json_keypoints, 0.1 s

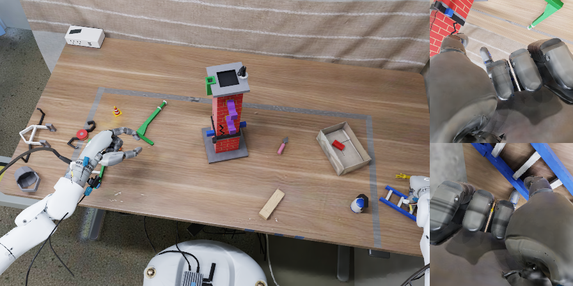R 492 -646 10, -14 -25 -96, -87 50 0, 16, tips -46 -150 231, -44 -172 231, -20 -143 134, 1 -143 131, 21 -149 124. L 506 223 181, 32 -76 -57, 93 37 3, 25, tips -64 148 218, -64 181 219, -32 149 122, -11 151 120, 9 156 112. Camera 32 -62 1116, 47 6 -88, 12 -99 0
{"right": {"points": [508.5, -616.3, 125.3, 507.3, -654.7, 10.2, 476.2, -636.9, 10.2], "thumb": [-45.7, -149.5, 231.4], "index": [-44.4, -171.8, 231.3], "middle": [-20.0, -142.5, 134.5], "ring": [1.0, -143.4, 131.3], "little": [20.7, -148.9, 123.7]}, "left": {"points": [467.8, 313.7, 249.9, 527.0, 231.3, 181.9, 485.2, 214.8, 180.4], "thumb": [-64.0, 148.1, 218.3], "index": [-63.5, 180.8, 218.6], "middle": [-31.6, 148.8, 122.2], "ring": [-10.8, 150.9, 119.9], "little": [9.0, 156.3, 112.5]}}

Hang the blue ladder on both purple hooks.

{"right": {"points": [509.8, -616.5, 122.9, 508.3, -654.2, 7.8, 479.1, -637.7, 7.6], "index": [-44.4, -171.9, 231.3], "middle": [-20.0, -142.5, 134.6]}, "left": {"points": [467.9, 313.8, 249.9, 528.1, 231.8, 182.0, 484.2, 214.4, 180.4], "thumb": [-63.9, 148.3, 218.2], "index": [-63.4, 180.3, 218.5]}}
